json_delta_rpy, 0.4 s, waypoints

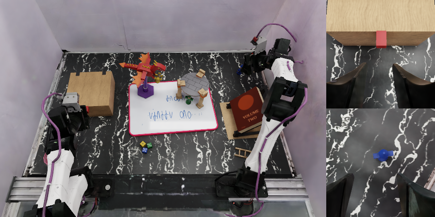R 569 -420 99, 68 38 -62, 49 -87 1, 67. L 267 348 122, 86 5 -50, 6 -100 0, 41. Camera -168 12 930, 51 -1 -86, 0 -100 1

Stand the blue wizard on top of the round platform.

{"right": {"position": {"x": 10.1, "y": -5.3, "z": -29.1}, "rotation": {"roll": 0.0, "pitch": 1.5, "yaw": -0.5}}, "left": {"position": {"x": 0.1, "y": 0.1, "z": 0.2}, "grip": 0.46}}
